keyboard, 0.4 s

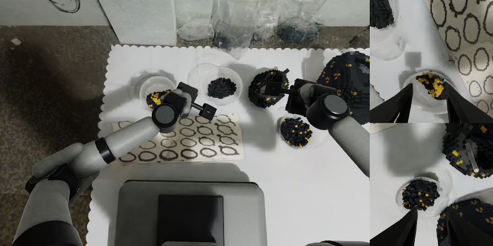R 325 706 237, 4 100 9, 27 -10 96, 33. L -17 768 264, 5 98 20, -43 20 -88, 39. Camera 939, -2 97 25, 100 2 0

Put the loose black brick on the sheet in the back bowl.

esc
